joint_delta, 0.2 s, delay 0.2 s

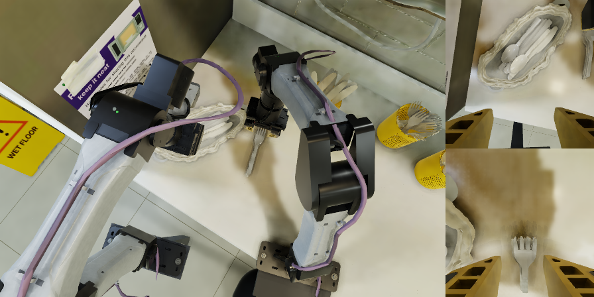R joints 27 119 89 -68 -5 29, 335 -77 36, -18 4 -98, -22 -97 0, 38. L joints -7 74 73 -72 -2 -5, 251 114 200, 29 -6 -95, -22 -98 0, 55. Camera 63 12 760, 28 1 -96, 9 -100 1

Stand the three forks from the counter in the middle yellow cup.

R501506477532501502501 L500500500500500500501
